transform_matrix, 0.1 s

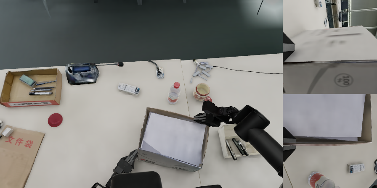R 398 -310 215, 17 60 -78, 96 -29 -2, 6. L 272 11 55, 77 -63 -11, -64 -77 -2, 0. Camera 77 -30 1325, 39 0 -92, -4 -100 -2
right matrix: 0.241 0.956 0.170 0.398 0.744 -0.294 0.599 -0.310 0.623 -0.018 -0.782 0.215; gripper: 0.006
left matrix: 0.074 -0.637 0.767 0.272 -0.083 -0.771 -0.632 0.011 0.994 -0.016 -0.110 0.055; gripper: 0.000

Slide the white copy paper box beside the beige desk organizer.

right matrix: 0.226 0.958 0.178 0.407 0.755 -0.288 0.589 -0.320 0.615 0.001 -0.788 0.214; gripper: 0.003
left matrix: 0.081 -0.650 0.756 0.257 -0.075 -0.760 -0.646 -0.009 0.994 -0.004 -0.111 0.056
